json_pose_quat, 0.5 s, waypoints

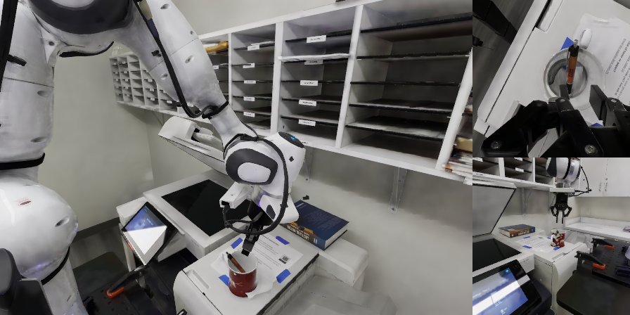R 428 -124 152, -12 28 -95, 93 37 -1, 30. Camera 11 -460 616, 70 63 -34, 67 -74 -1
{"arm": {"position": [0.428, -0.124, 0.152], "rotation": [0.127, -0.555, -0.818, -0.082], "gripper": 0.030}}

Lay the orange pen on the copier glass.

{"arm": {"position": [0.419, -0.099, 0.068], "rotation": [0.127, -0.548, -0.823, -0.082]}}
